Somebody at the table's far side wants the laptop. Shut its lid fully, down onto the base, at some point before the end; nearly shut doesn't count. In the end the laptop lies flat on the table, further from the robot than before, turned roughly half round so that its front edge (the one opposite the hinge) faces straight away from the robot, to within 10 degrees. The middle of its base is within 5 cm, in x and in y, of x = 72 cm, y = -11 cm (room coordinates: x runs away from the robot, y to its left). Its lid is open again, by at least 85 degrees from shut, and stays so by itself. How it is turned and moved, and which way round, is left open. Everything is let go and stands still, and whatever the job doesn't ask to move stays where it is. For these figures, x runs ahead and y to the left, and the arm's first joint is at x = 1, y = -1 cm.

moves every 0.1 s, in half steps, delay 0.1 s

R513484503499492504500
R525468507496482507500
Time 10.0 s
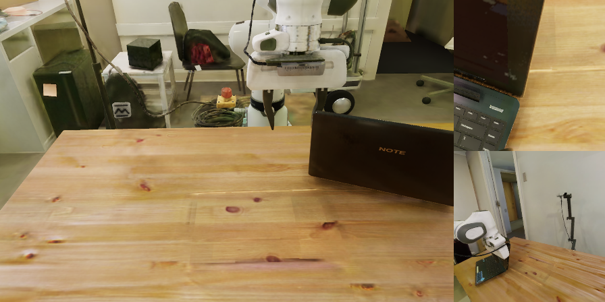C535 R535598411501599487400502502080e538500534

R547442512496468515500
R560420521494458521500
R568408527493452525500
R570404531491450526500
R567408532491450526500
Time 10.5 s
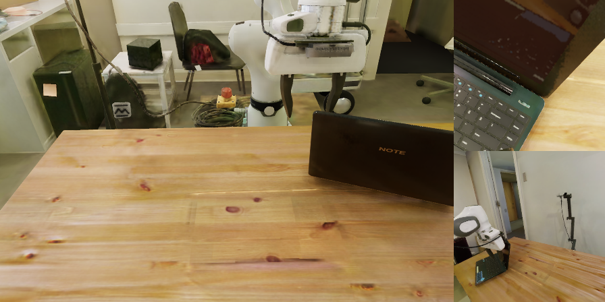C535 R545589412496598483402493483080e538501539

R564414532493448525500
R561420529494448526500
R563424528494448526500
R562428525493450528500
R564432526493450528500
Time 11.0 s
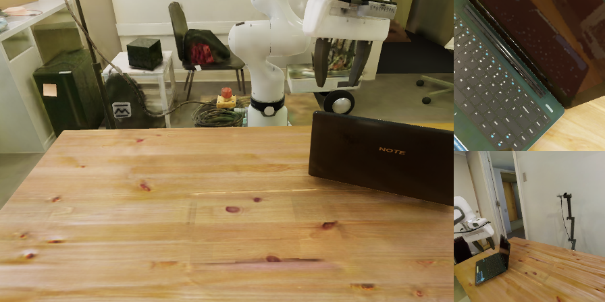C535 R558574416489596475414478455080e537504548

R564436526493450528500
R564438526494448526500
R562440525494448526500
R562442525494450529500
R555450521494454526500
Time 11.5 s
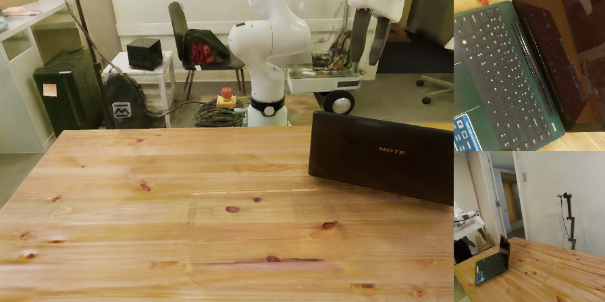C535 R572564420485593465435464433080e535506553

R546460520495462522500
R534468515498470519500
R524474512497476516500
R515478510499482514500
R512482507498484512500
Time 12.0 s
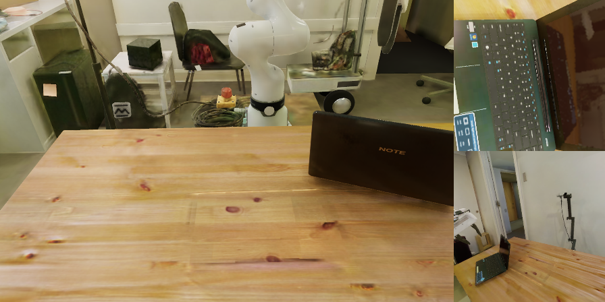C535 R581559423484590459454456423080e534506554

R511482509498484512500
R512482507498484512500
R514482509498486512500
R514482509498486512500
R509484508498490509500
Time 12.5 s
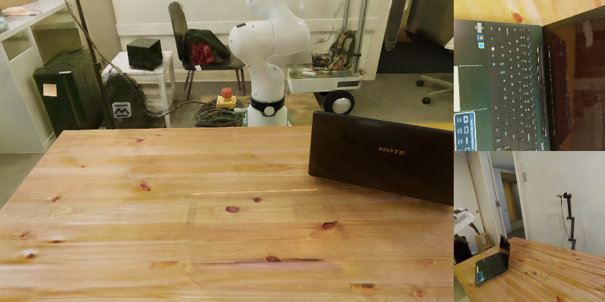C535 R584557423484589457462454420080e533506554

R503486505499492507500
R499488504501494506500
R497490503501496506500
R497490503501496506500
R497490503501496506500
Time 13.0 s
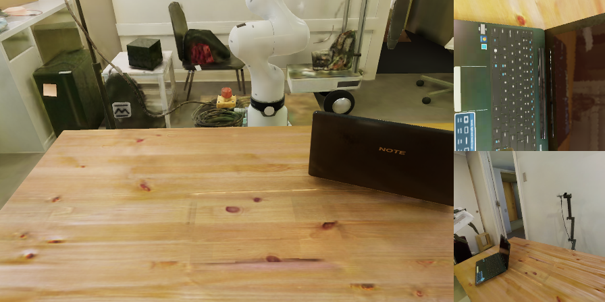C535 R585556424484588456465453419080e533507554

R497492503
R500494503
hold
hold
hold
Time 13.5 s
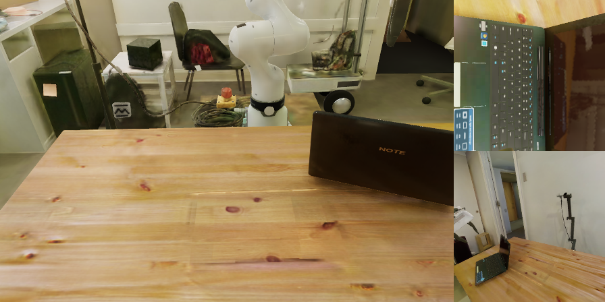C535 R585555424482588456468452418080e533506554

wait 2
R495504475
R491506451
R486510422
R483512398
R483514391
R484516386502500494500
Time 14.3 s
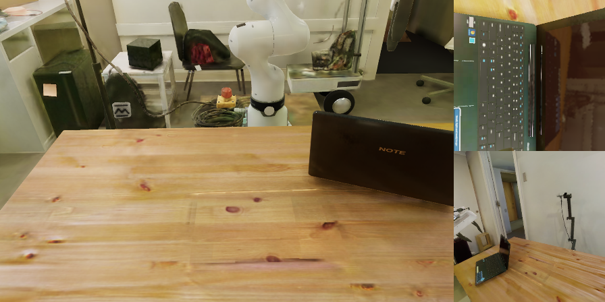C535 R582556417481588456468452418080e535504549

R484518386
R485516392
R485520392
R483526391501500496500
R484526396
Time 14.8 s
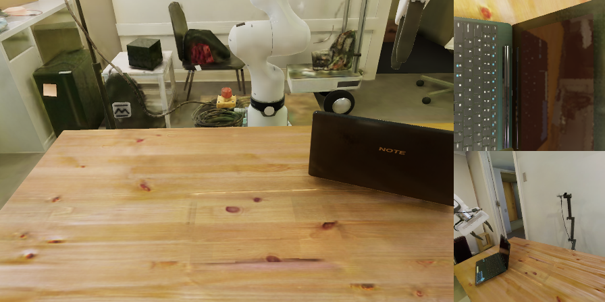C535 R579560400481588457468453418080e538500535

R483534398
R483540398501498496500
R483544404
R482554411502498494500
R483564416502500494500
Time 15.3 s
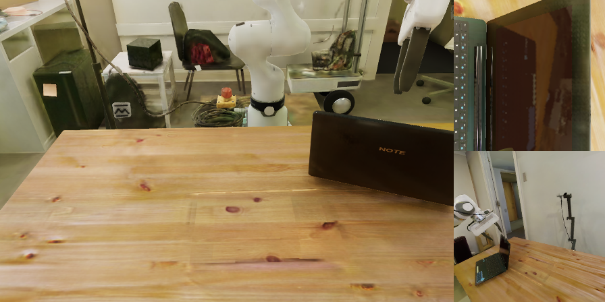C535 R575567385482589459468455417080e539498520

R485566423
R493576448
R503584474
R506576492497502495500
R516546528497504495500
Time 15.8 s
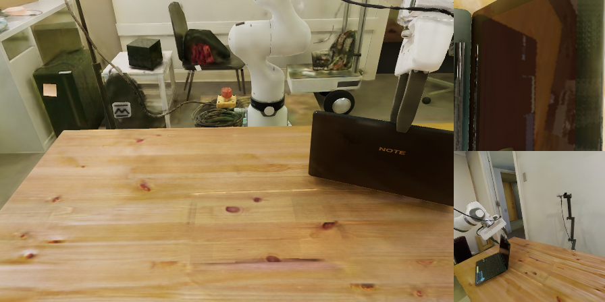C535 R573580376483590461469457415080e539499509

R523514557497504495500
R529492572494504495500
R535484590494506495500
R536488607495506493500
R535496612498506493500
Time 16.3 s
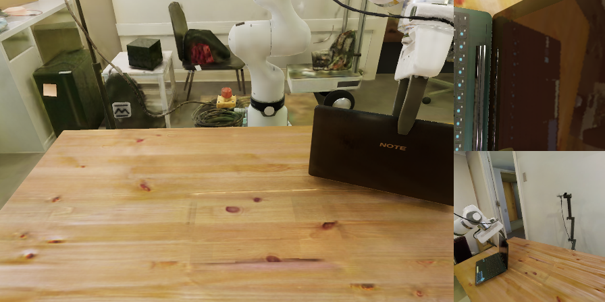C535 R577582382482590460470456415080e539499512

R536510617498506493500
R536524617501508493500
R533532612501508493500
R530546609504508493500
R525556608506508492500
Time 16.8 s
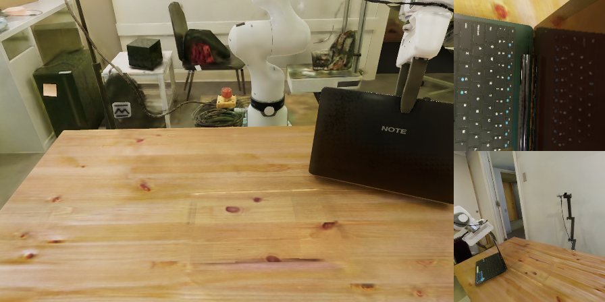C535 R585582398483589458471455416080e539499526

R523558601508508491500
R521566595510508490500
R519570590512508489500
R520570583514510489500
R518578576516510487500
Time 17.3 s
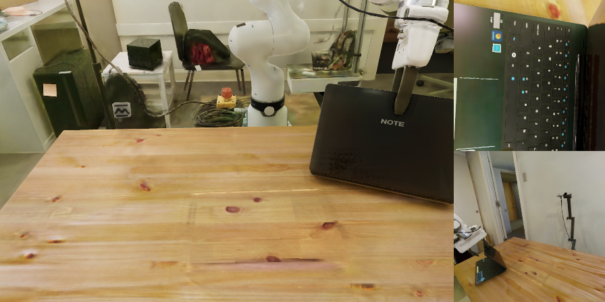C535 R590591413484592464470461413080e538500532

R517584568517510485500
R516586560516508487500
R516590547515508484500
R516588537515508484500
R516582528514508486500
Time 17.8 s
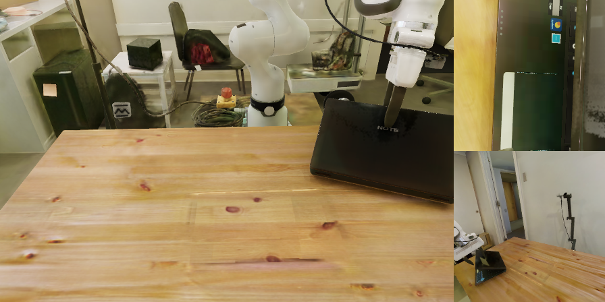C535 R592605424487596474469471410080e538499531

R513560519510508488500
R513550513507508488500
R514542511504508488500
R512538510504508488500
R510534510503508490500
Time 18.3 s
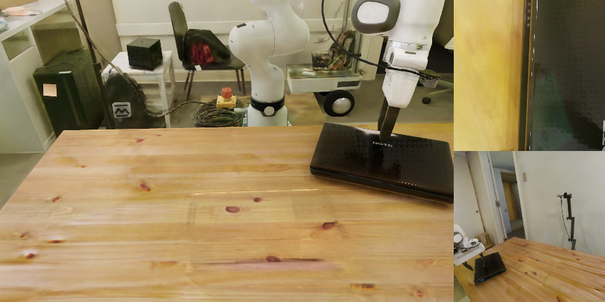C535 R593615427489597480468478408080e539499525

R508528509502508488500
R508524506500510490500
R508524506499510492500
R506524505499510492500
R506526505499508492500
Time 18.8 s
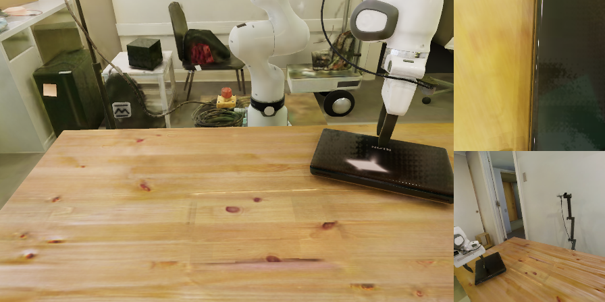C535 R594619428490598482468480407080e540499523

R505524504498508493500
R505518504498508493500
R502518504498508493500
R502518504498508493500
R502518504498508493500
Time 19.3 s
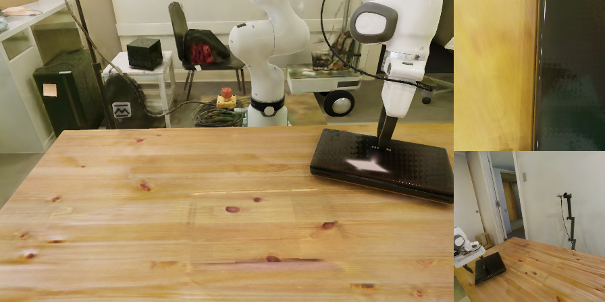C535 R594620428491598482468480408080e540499522

R502518504498508493500
R501518506498508493500
R501518506499508494500
R499516507501506496500
R496516507
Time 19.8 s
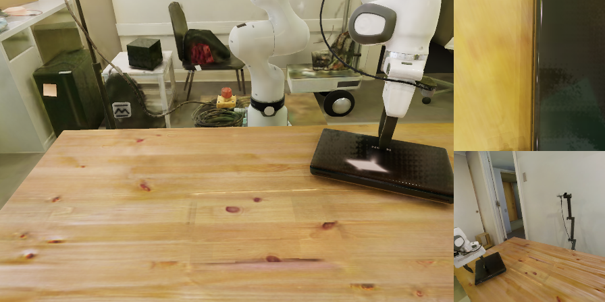C535 R595620427492598481466479408080e540499522

R496516507
R496516507
R496494507492504501500
R496472507483504505500
R496466507474504510500
R493458505466502513500
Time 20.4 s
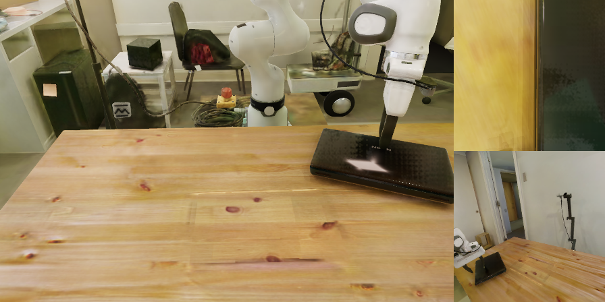C535 R596620428491597479465477409080e540499523

R488462498464502512500
R482468493466502511500
R479478488475504508500
R479486485482504506500
R481494482487504503500
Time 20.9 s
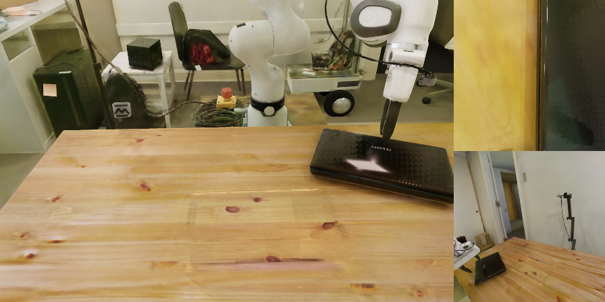C535 R596617429485592464467462414080e541500530

R484498479492502501500
R485500480492502501500
R490500481494502501500
R494498485
R497496487
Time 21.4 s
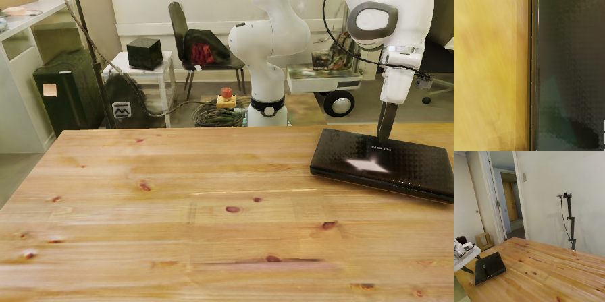C535 R594618428484591462467459415080e542500531

R499492489
R499490489
R499490489
R499490489
R499490489
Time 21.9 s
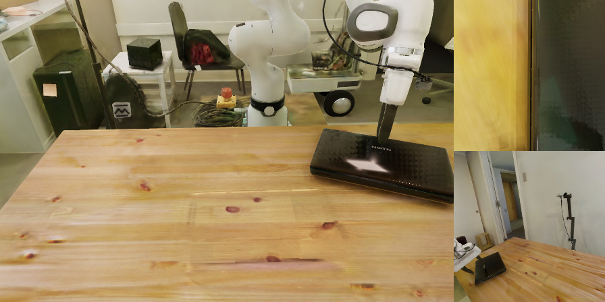C535 R594619428484591462467459415080e542500530

R499490492
R499492494
R500492497
R498494499
R498496499
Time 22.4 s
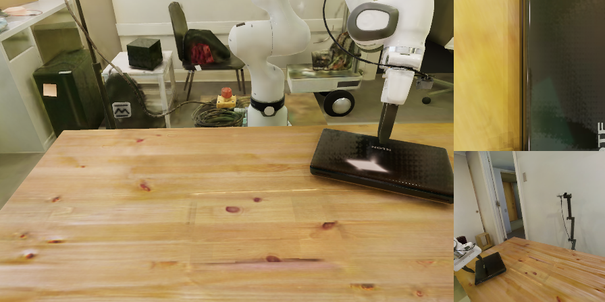C535 R594618426484591461466458416080e543500530

hold
hold
R496502499
R495502496
R495502493
R496502492
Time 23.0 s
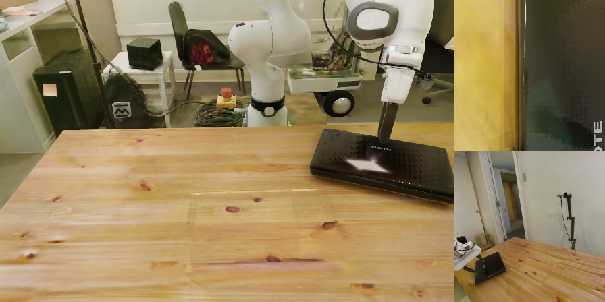C535 R594618426484590460466457416080e543500530

R496504492
R499504492
R500500500
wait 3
R498500496
R496500492
R496500492
R496500492
R496500492
R496500492
R496500492
R496500492
R496500492
R496500492
R496496489
R496492489
R496486489499500502500
R495482488
R495476488496500502500
R494470485493500502500
R494464485492500504500
R494458485488500505500
R493452486485500506500
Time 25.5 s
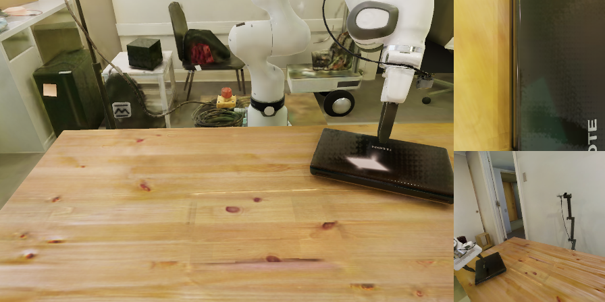C535 R593617425484590460466457416081e543500531

R493446484484500507500
R491436482480500509500
R490430481477502509500
R490426481474502510500
R487424481474502510500
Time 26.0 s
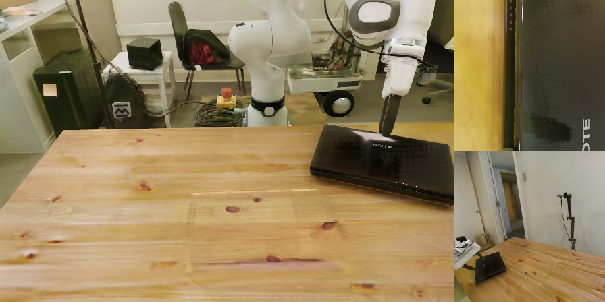C535 R593612424482587454469451419081e543501535

R485426480474502510500
R484428479476504511500
R482432478480504509500
R482436475486504507500
R480438471491504505500
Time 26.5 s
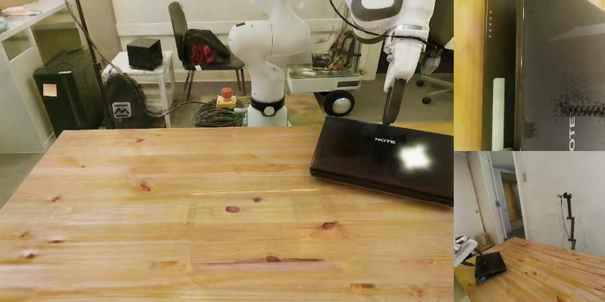C535 R593604423479581446470442424081e543502542

R478442469492502504500
R478444467495502503500
R475448467
R477450468
R476452470
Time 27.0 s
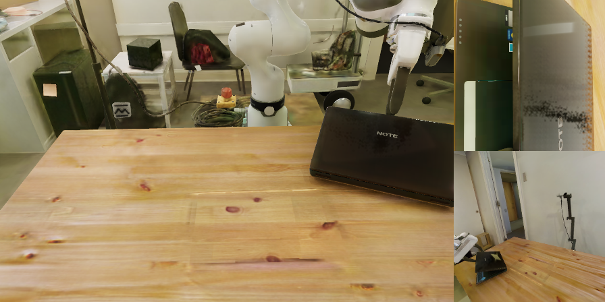C535 R592596419478579443469439427081e542503545

R476456470
R476458470
R479460472
R479462475
R481464476
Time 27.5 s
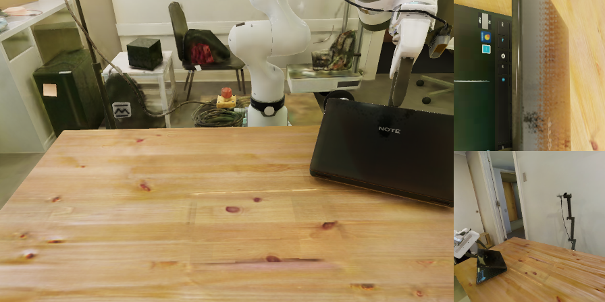C535 R590589414478579442469438428081e542503544

R481466476
R482468475
R482470475
R488472490
R496472505505498504500
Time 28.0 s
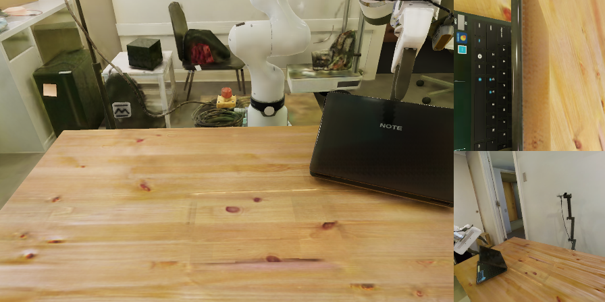C535 R588583410478578442469437428081e541503544

R502490520505498504500
R509504530
R508522528
R506536521
R501544511500498503500
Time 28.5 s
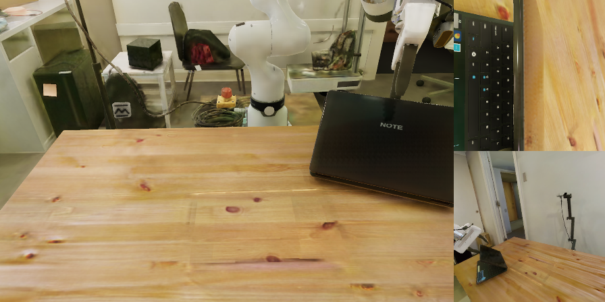C535 R587582410477578442470437428081e541503544

R500544500497498503500
R500540490493498502500
R503536487492498501500
R504532488492500501500
R506530492493500499500
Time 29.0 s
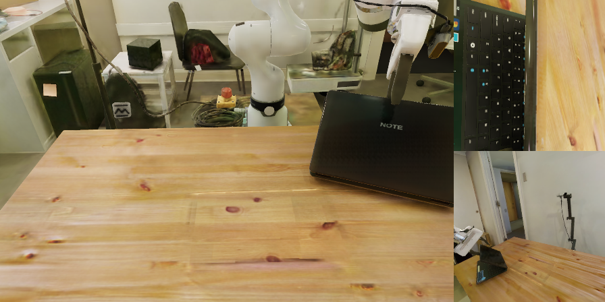C535 R585587408475576439472434430081e543503543

R508528494494500501500
R508526494494498501500
R508524496
R510522500
R512518504
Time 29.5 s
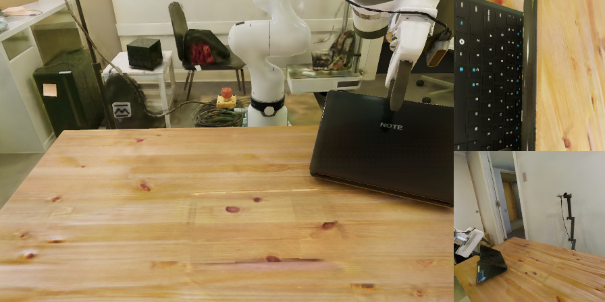C535 R584589405473573437474431432081e546503541

R512516507
R514514509
R514514509
R511512506
R506510505
